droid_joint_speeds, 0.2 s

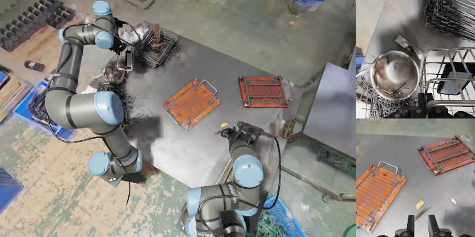R joints -53 -52 -122 -57 75 23, 418 -219 402, 66 14 -74, 16 -99 -5, 20. L joints -53 -106 -81 -78 94 13, 571 568 271, 5 10 -99, 42 -91 -7, 5. Camera 88 -125 1150, 32 18 -93, 50 -86 0

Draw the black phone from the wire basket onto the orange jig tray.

[0.45, -0.32, -0.34, 1.11, -0.19, -0.07, 0.77, -0.44, 0.29, -0.37, 0.37, 0.05, -0.63, 1.00]
